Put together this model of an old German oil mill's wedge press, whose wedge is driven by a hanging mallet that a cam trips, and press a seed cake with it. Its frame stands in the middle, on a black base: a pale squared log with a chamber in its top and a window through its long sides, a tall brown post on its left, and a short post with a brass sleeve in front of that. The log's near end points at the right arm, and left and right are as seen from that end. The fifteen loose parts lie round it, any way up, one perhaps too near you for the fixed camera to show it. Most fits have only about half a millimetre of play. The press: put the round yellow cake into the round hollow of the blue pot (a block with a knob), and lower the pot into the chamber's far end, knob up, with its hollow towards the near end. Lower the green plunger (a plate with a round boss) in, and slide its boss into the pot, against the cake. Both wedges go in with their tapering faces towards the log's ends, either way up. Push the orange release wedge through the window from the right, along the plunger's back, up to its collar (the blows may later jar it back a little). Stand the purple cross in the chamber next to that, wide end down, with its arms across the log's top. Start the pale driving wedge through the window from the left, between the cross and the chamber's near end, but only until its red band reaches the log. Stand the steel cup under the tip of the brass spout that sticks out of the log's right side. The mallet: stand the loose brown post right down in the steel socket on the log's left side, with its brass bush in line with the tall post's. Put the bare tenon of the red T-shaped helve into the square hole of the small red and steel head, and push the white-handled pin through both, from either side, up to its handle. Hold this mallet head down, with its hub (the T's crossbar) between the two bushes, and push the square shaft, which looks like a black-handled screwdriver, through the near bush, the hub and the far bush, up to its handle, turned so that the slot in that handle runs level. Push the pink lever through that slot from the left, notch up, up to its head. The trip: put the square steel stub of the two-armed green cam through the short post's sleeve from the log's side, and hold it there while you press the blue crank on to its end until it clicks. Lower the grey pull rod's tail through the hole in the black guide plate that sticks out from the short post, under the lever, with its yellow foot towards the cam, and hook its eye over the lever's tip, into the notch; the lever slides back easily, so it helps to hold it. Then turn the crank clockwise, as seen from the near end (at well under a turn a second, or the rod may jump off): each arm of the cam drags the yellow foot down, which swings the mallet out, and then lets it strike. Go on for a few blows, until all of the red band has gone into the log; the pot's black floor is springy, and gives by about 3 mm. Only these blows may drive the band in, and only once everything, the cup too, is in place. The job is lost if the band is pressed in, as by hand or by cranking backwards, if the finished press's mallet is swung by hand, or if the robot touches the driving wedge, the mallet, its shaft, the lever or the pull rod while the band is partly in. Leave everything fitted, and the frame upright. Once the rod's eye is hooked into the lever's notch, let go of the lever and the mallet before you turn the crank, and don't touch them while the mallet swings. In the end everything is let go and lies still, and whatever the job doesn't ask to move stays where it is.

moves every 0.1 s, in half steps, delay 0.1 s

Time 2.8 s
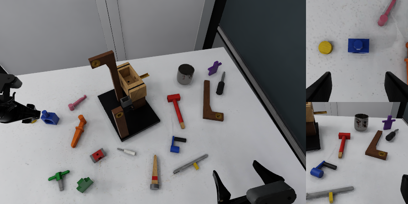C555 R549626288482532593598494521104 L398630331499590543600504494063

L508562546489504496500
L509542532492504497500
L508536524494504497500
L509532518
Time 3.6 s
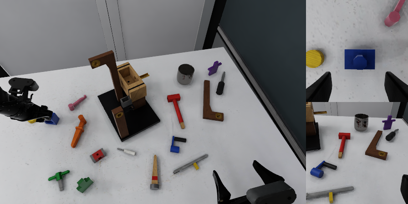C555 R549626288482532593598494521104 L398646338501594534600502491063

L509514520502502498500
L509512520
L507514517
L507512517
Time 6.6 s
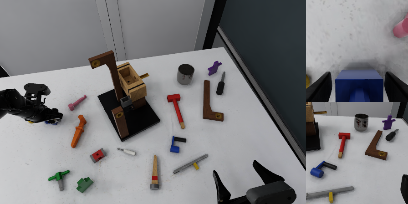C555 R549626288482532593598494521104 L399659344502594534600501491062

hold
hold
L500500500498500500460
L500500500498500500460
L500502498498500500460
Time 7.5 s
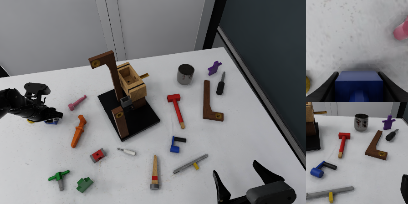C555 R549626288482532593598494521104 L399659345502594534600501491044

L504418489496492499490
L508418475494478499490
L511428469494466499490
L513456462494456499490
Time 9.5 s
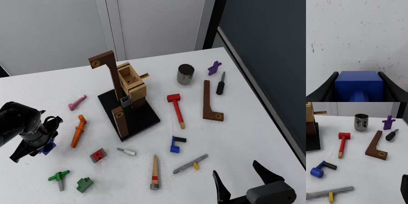C555 R549626288482532593598494521104 L407651311473596509550506587044

L494506485509480506490
L495510493508488503490
L495514493508490503490
L495514493506492503490
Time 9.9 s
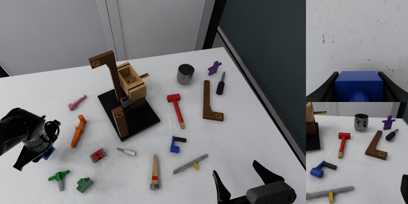C555 R549626288482532593598494521104 L407652308469595508538504592044

L495516493506494503490
L495516495504496503490
L497518493504496503490
L497518493504496503490
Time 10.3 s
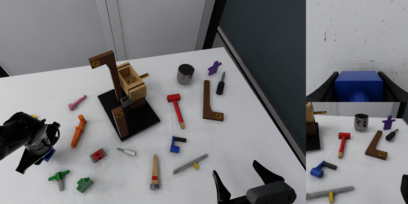C555 R549626288482532593598494521104 L407654307469594509534502594044

L497514495
L496510497
L496506497
L496506497
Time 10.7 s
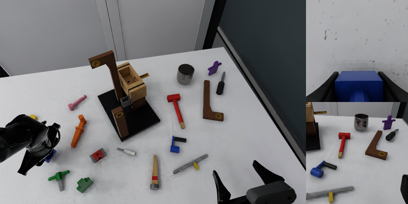C555 R549626288482532593598494521104 L407655307468594510532501595044

L494506497
L496506497
L498504498
hold
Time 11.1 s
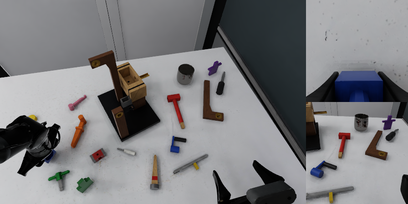C555 R549626288482532593598494521104 L406656306467594510533501595044

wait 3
L498506502
L496510501
L494514501
L494514501
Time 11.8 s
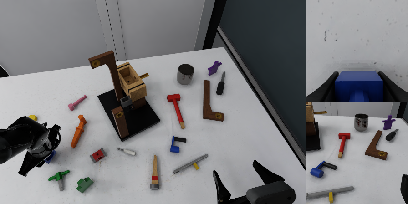C555 R549626288482532593598494521104 L406657306467594510533501594044

L494514501
L496510499
L496504499
L496500499
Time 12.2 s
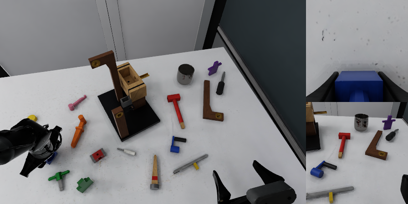C555 R549626288482532593598494521104 L406659306467594510533501594044

L496500499
L496500499
L496500499
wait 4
L498500500498498500516
L498500500498500500516
L500500500498500500513
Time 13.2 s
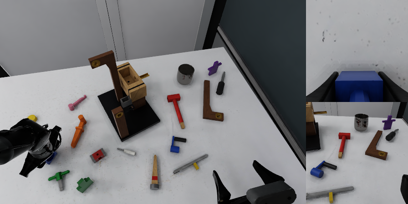C555 R549626288482532593598494521104 L406659306467594510533501594057

hold
hold
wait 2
L508482501
L512466498
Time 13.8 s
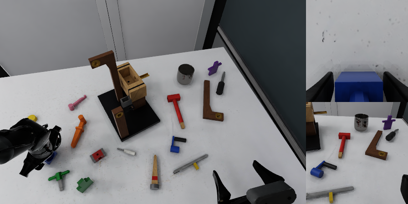C555 R549626288482532593598494521104 L406659307468594510533501594058

L520436491
L528408489
L497396495502498502495
L459396501501494504495
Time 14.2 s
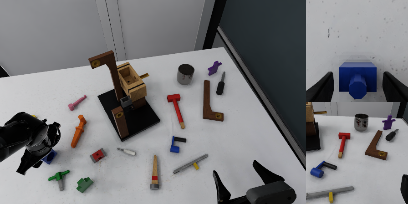C555 R549626288482532593598494521104 L408651306467594509532502595057

L441426523499496504494
L434452542500500502500
L443472551498506500500
L451490561496512499500
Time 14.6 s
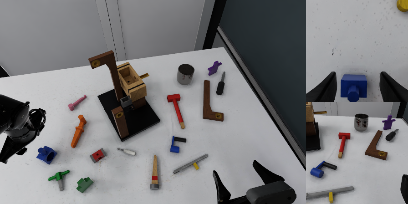C555 R549626288482532593598494521104 L400639311466594510531501595050

L456500568496514499500
L465502563498514500500
L465506565500516500500
L464508567500518498500
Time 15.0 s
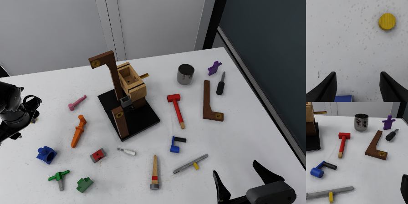C555 R549626288482532593598494521104 L393639323467594511538502592050

L468508559500518498500
L465514561500518500500
L464516557500518500500
L464516555500516500500
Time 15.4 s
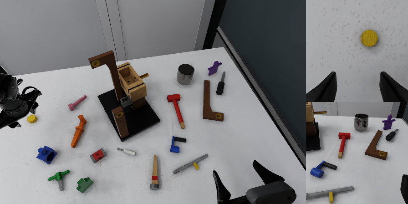C555 R549626288482532593598494521104 L387641334470594515547501588050

L476510532500510500500
L482514521500506500500
L487518516500504500500
L485522516502504500500
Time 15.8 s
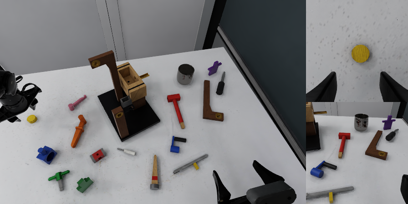C555 R549626288482532593598494521104 L383645340471594516552502585050

L485520514
L487514516
L489510516504504501500
L491508517
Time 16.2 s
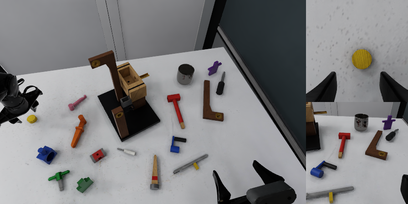C555 R549626288482532593598494521104 L381649340471595515554503584050

L491508517504504501500
L491508517
L491504515
L494498511
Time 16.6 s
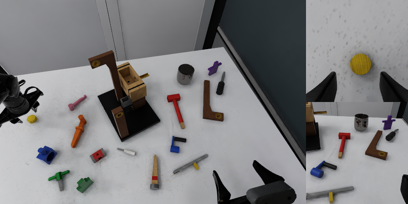C555 R549626288482532593598494521104 L380652342471595515555503583050

L496496510
L498494510506500501500
L499494508
L499494508
L497494506
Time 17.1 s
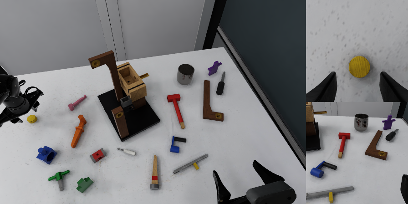C555 R549626288482532593598494521104 L380652343471594516555503583050

L498496502
L498496500
L498496500
hold
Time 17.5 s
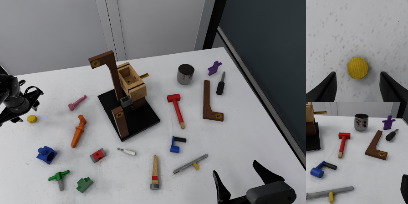C555 R549626288482532593598494521104 L380652343471594517556502583050

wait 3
L496510501500496500500
L491522503500492500500
L491522503500494500500
L491530505500494500500
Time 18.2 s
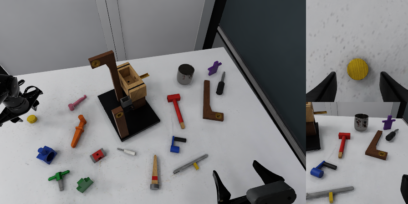C555 R549626288482532593598494521104 L379652343471594518553501585050

L491534505498494502500
L491536505498492502500
L491528505498494502500
L493522507
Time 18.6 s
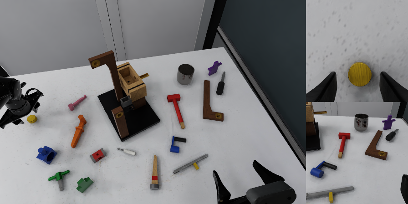C555 R549626288482532593598494521104 L378656343470594516550501586050

L492518509
L495516507
L493520507
L493522507
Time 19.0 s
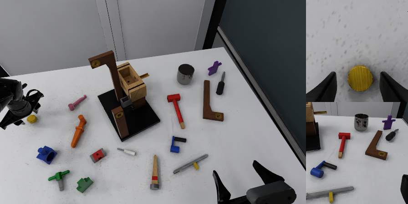C555 R549626288482532593598494521104 L378658344470594516549501587050

L495520507
L495516505
L497510506
L497508506
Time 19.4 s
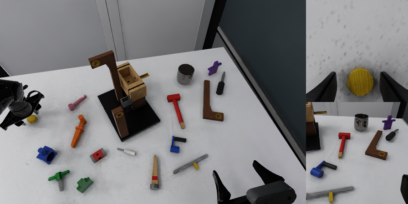C555 R549626288482532593598494521104 L377660344470594515549502587050

L497508506
L497508506
L497506504
L498504502
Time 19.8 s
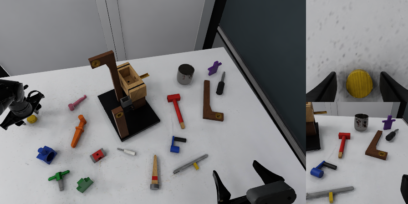C555 R549626288482532593598494521104 L377660345470594516549502587050

hold
hold
hold
hold
L500500498500500500460
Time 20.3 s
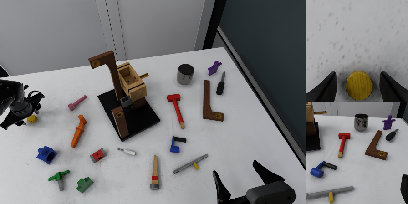C555 R549626288482532593598494521104 L377661345469594516549502587050

L502500498500500500460
L500500498500500500465
L500500498500500500471
L502500498500500500471
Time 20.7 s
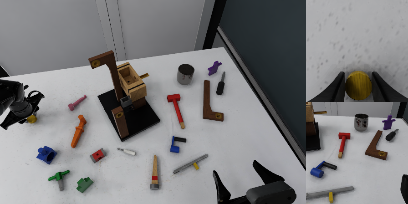C555 R549626288482532593598494521104 L377661345469594516549502587030

L502500498500500500471
R474462508496490499500 L502454498502504502490
R447426513492478497500 L504406499505506505490
R423396523492470497460 L510376491511514508490
R413384532494468497460 L513364486517520509490
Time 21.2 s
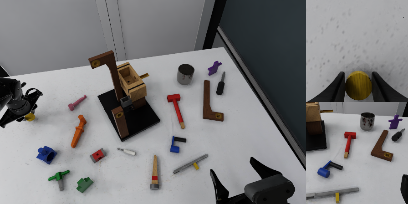C555 R544621288476536590596495528097 L377654345468593518550500587030

R408396541494470497460 L516376480520526512490
R403406548494470497463 L520394477520528512490
R407428547494474497476 L520416477519526509490
R414442542496476497491 L520430479517524509490
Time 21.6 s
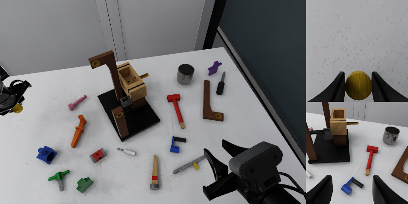C555 R529604294462541583590495544038 L378635341467589531559494580030

R420452539498480498500 L520438479517522509490
R445468527500486498500 L516458487511516506490
R445472527500486498500 L516458487511514506490
R436472530498486498500 L517456481513516506490
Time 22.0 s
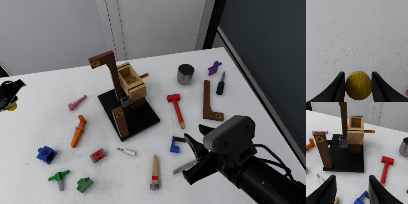C555 R518598299454544577584495554034 L380627338467585541567490574030

R421468535498482498500 L520450475515518509490
R443474525500488500500 L517460485513516506490
R441480526500488500500 L517462483513516508490
R432486529498486498500 L518464477513516508490
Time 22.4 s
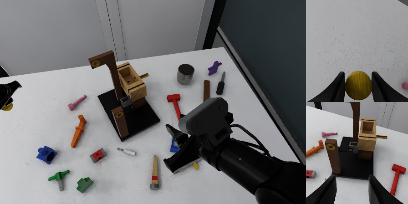C555 R508596303449548572580495560034 L381621334468581548572488569030

R419480535500484498500 L521458469515518509490
R441482526500488500500 L517464481511514508490
R439492522500490500500 L518466479513516508490
R429496523500488500500 L519468473513516508490
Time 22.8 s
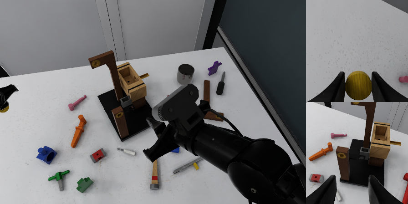C555 R497595307444550566575495566034 L383616330469577555576486563030

R414500526498486498500 L522466465515518509490
R438498520500490500500 L518470477513514508490
R438500518500490500500 L518472477513514508490
R430502519500488500500 L519472471515514509490
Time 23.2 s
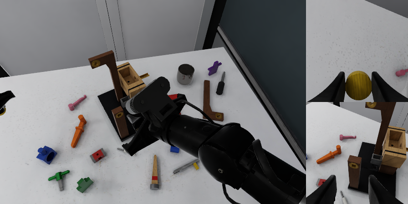C555 R485596310441553561570496571034 L386612325470572562581485556030

R415506522500486498500 L522470463516516511490
R438502516502490500500 L518474475513514508490
R437506514502490500500 L519476473513514508490
R431510515500490500500 L522478467513514508490
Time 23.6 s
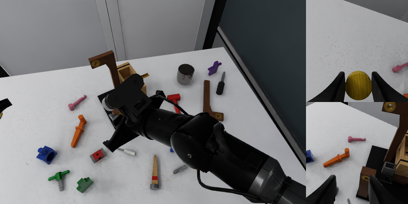C555 R474599312438555556565496576034 L388609319471567569585485550030

R416514516500488500500 L523478459517516509490
R439510512500490500500 L519482473513512506490
R440514508500490500500 L519484471513512508490
R432520505500490500500 L520484465515512509490
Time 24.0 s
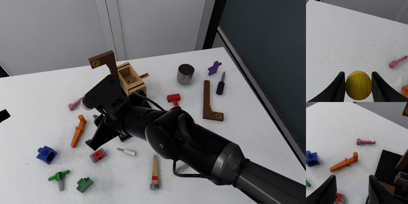C555 R464602313435556551560497580034 L391607313473561575589486543030

R418528502500488500500 L523484457517514509490
R441520502502492500500 L517484472513512508490
R443520502502492500500 L519486471515512509490
R437522501502490500500 L520490463517512509490
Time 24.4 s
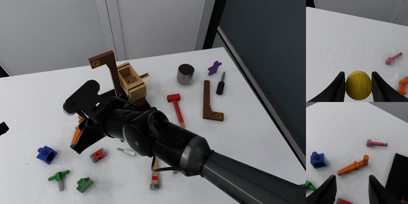C555 R453608313433558547556497583034 L394606307476555580592487537030

R423530499500488500500 L526492456519514509490
R443522499500492500500 L517490470513510508490
R446524497500492500500 L518492468514510511490
R440530494500490500500 L520496463516512511490
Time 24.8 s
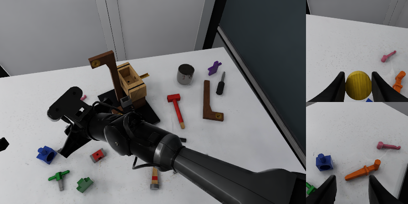C555 R443613312432559542551497586034 L397606301478548585594488531030

R428538492500488500500 L524500455518514511490
R448528493502492500500 L517496470515510509490
R449530491502492500500 L518498468515510509490
R445532491502492500500 L520500463516510511490
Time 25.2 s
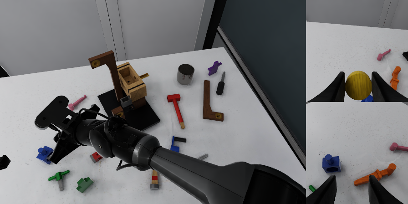C555 R434620310430561538546498589034 L400606295481540590597490524030

R433540489502490500500 L524504453518512513490
R432550482500490500500 L524508453520512516490
R434552481500490500500 L524510453522512516490
R440548482500490500500 L523510457520512514490
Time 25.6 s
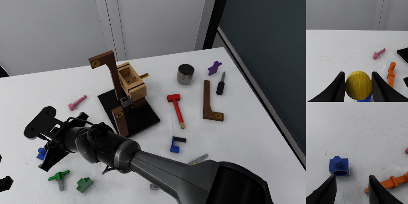C555 R425629307429563533541498591034 L403609287485532594598495517030

R455530488502492500500 L518504468517508509490
R466524494 L509498485511504504490
R472522497 L503492494508502503490
R474522500502498502500 L502492500
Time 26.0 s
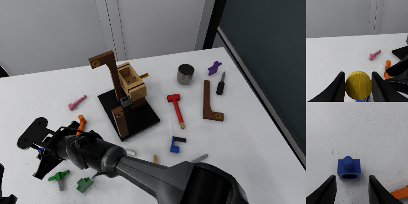C555 R418637304429564530538498593034 L406610282488523596599499513030

R476518500 L500492500
R480512501502498502500 L500494500
R482506501 L500494500
R484506501 L500494500
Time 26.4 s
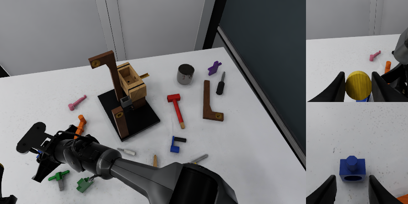C555 R416641303429564529537499593034 L406609282488523597599499512030

R484506501503498505500
R486506502
R486504502
R489498502
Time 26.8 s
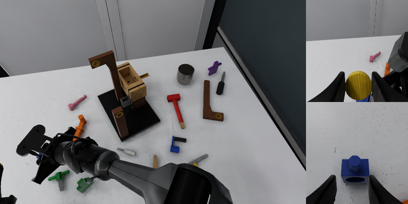C555 R414644303429564528536499593034 L406609282488522597599500512030

R491492503
R493490503
R493490503
R493490505
R493490505
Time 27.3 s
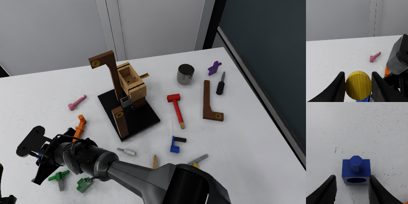C555 R413645303428564528536499593034 L406609282488522597599500512030

R495492503
R498496502
hold
hold
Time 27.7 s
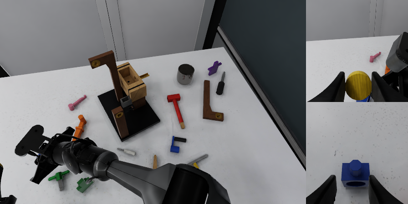C555 R413643303428563529536498593034 L406609282488522597599500512030

hold
R489508504
R480516511
R485516508
R486520508
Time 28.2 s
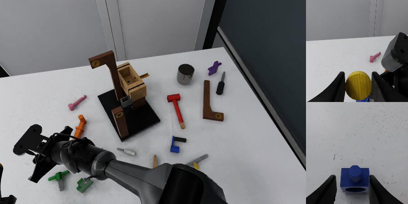C555 R410644304427561529536498593034 L406609282488522597599499512030

R487520506
R485518506
R491516503
R494516501
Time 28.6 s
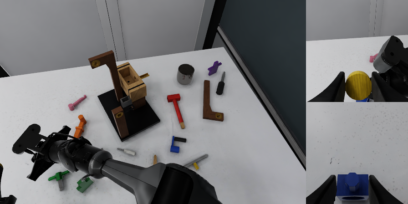C555 R408647306427561530536498593034 L406609282488522597599499512030

R492516501
R494514499
R494514499
R494514499
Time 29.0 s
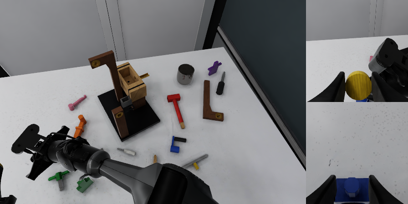C555 R406648307427561530536498593034 L406609282488522597599499512030

R496512499
R500510498
R503508496
R503506496
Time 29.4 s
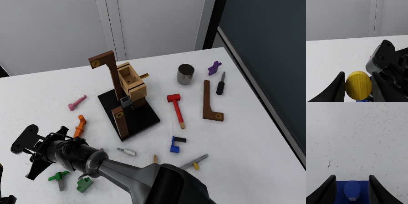C555 R405649307427561530536498593034 L406609282488522597599499512030

R503506496
R503506496
R502504498
R502504498
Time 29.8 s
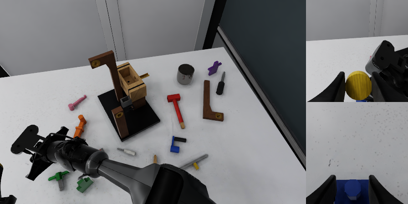C555 R405650307427562529536498593034 L406609282488522597599499512030

hold
hold
hold
R502500500502500500466
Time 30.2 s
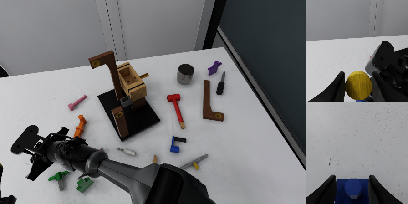C555 R405650307427563529536498593034 L406609282488522597599499512030

R502500500502500500466
R500500500502500500481
R500498500500500502485
R500498500500500502485
